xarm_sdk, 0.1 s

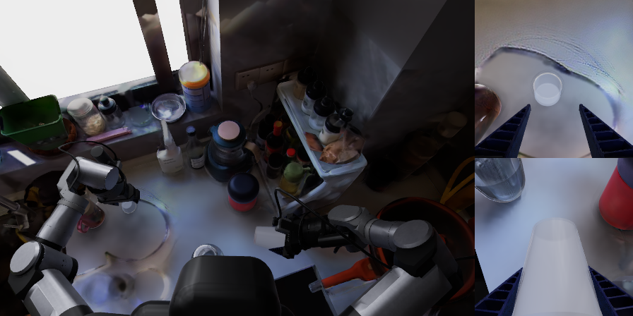R 323 -170 71, 8 69 -72, 98 -18 -6, 79. L 444 344 64, 10 -5 -99, 12 -99 6, 67. Camera 45 -33 1169, 47 -1 -88, 1 -100 2
right.set_servo_cartesian([323.3, -170.3, 71.0, -175.0, -43.8, 76.4])
right.set_gripper_position(646)
left.set_servo_cartesian([443.6, 343.6, 64.1, 176.4, -5.3, 7.1])
left.set_gripper_position(549)

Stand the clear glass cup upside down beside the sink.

right.set_servo_cartesian([310.0, -142.8, 111.7, -164.9, -44.7, 69.3])
right.set_gripper_position(621)
left.set_servo_cartesian([432.9, 327.4, 96.1, 167.5, -4.1, 7.3])
left.set_gripper_position(646)
